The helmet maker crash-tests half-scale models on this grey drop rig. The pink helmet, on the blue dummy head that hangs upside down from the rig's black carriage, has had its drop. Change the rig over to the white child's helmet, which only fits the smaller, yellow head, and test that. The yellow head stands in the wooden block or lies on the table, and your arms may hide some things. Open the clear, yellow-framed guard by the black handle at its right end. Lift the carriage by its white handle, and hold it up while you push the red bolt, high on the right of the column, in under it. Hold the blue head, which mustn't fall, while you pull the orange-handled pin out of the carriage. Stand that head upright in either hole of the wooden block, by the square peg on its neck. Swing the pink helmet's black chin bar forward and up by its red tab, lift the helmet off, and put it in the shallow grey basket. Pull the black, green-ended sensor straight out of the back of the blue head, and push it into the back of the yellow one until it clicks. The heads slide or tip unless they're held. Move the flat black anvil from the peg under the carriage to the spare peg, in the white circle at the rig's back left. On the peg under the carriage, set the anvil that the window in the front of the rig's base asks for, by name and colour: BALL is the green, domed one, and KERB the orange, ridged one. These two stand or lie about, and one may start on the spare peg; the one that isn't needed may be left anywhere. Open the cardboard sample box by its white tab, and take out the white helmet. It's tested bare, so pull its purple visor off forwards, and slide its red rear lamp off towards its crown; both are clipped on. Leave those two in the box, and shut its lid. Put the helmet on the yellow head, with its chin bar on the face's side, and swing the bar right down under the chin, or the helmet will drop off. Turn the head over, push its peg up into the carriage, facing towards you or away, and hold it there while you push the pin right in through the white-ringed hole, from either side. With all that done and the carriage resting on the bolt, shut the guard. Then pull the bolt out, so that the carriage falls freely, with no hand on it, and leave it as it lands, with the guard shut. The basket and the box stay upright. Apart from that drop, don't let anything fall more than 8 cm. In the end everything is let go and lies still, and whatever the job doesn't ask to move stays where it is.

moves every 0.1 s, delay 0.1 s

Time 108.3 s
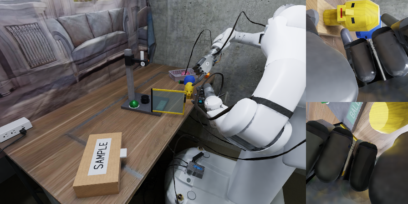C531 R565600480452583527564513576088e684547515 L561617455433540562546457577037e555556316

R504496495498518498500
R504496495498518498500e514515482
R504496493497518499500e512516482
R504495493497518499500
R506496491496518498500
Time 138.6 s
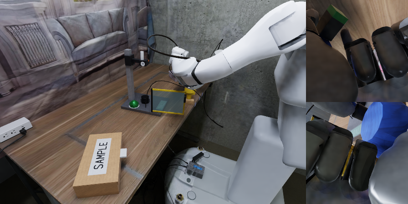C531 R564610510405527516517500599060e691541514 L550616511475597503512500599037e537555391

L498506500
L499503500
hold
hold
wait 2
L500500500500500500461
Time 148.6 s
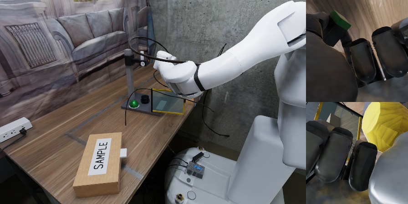C531 R559611481405525518519499598082e694545510 L531616485475597504517501599017e528552368

R498500501
hold
hold
hold
R500500500500500500460 L504501499
R500500500500500500460 L509502499500501500490
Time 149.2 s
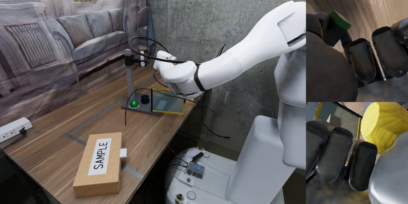C531 R558611481405525518519500598056e694547509 L531616484475597504517501599017e528552368

R500500500500500500460 L511502499
R500500500500500500460 L510502499
R500500500500500500460 L508503499
R500500500500500500460 L508503498501501500490
L508503498
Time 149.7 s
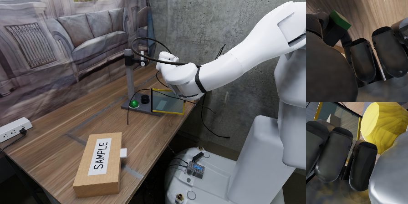C531 R558611481405525518519500598054e694547509 L535617484475597505518500598017e529553367

L509503499
L506501500
L503501499
L502501499
hold
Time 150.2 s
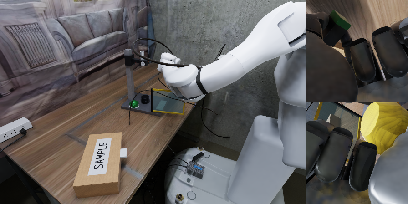C531 R558611481405525518519500598054e694547509 L538617484475597505518499598017e530555365

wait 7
L501500500503498501490
L503500499506496501490
L508500498504498500490
L509499498
L508497500
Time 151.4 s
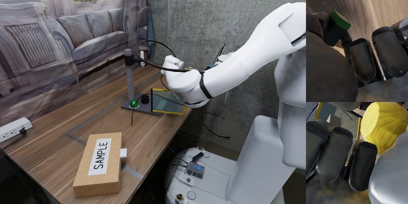C531 R558611481405525518519500598054e694547509 L540618483474596509516495599017e531557361

L507498500
L509499499
L511499498
L513499498
L514500498
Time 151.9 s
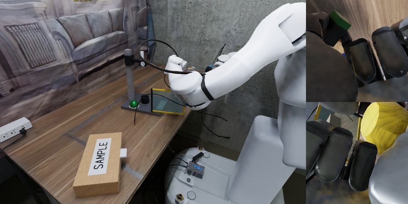C531 R558611481405525518519500598054e694547509 L543617482473596509515495599017e532558360

L511501499
L510500499
L513500498
L515500498
L514501499
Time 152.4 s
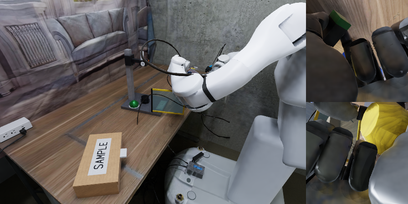C531 R558611481405525518519500598054e694547509 L546617482472596509514495599017e533559359

L509501499
L509500499
L509500499
L509501499
L509500500
L509500500
L509500500
L509500500
L509500500
L509500500
L508500500
L508500500
L508500500
L505500500
L502500501
L499500501
L497500502
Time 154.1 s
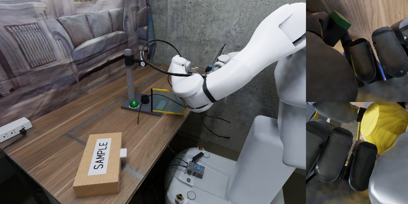C531 R559611481405525518519500598054e694547509 L546617482473596509515495599017e533559359

L494500502
L492500502
L492500502
L493500502
L493500501
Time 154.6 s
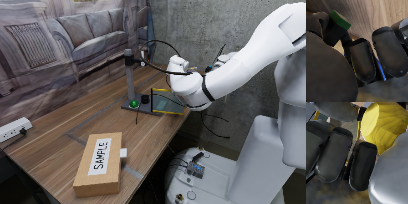C531 R558611481405525518519500598054e694547509 L546617482474596509517495599017e533558360

L493500501
L493500501
L493500501
L493500501
L493500501
L494500501
L494500501
L494500501
L494500501
L494500501
L494500501
R500500500500499500530 L494500501500498501528
R500500500500499500530 L494500500500498501528
R500500500500500500524 L495500500500499501521
R500500500500501500505
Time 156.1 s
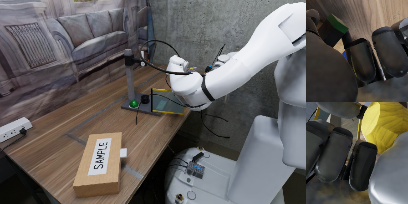C531 R558611481405525518518500598077e694547509 L544618482473596509515495599038e533558360

R500501500
hold
hold
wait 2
R513497498 L503486499
R526493496 L506472497
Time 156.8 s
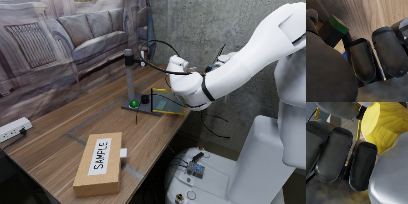C531 R560611481405525518519500598078e696546507 L545617481474596508515496599039e533558359

R533490491 L497472496501494500500
R534488490 L486481495501489501500
R533487488 L483490491500487501500
R531486487 L479494490500485500500
R529486486 L473498489500482500500
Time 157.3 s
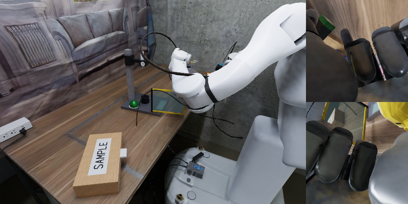C531 R576605475405526518519499598078e707538501 L538608479472596504497495600039e533558354

R518491491 L468501489500480500500
R506496497 L470501489501480499500
L469502488501480498500
L469503488501480498500
L468503488501480498500
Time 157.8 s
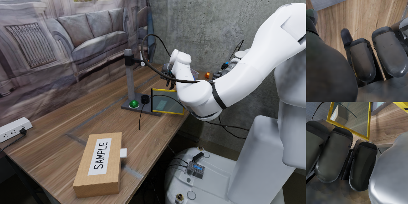C531 R580603473405526518519499598078e713534497 L520608473472596494462494592039e537560348

L469503487502480498500
L482502492501488498500
L483503492501489498500
L474503490501485497500
L478504490500487498500
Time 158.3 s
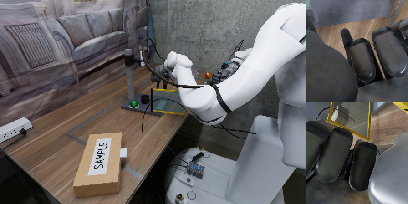C531 R580603473405525518519499598078e713534497 L507609468478597490438494578039e539563347

L479504490500488498500
L475505488501485497500
L476504489501487498500
L478505489500488497500
L474506486500486497500
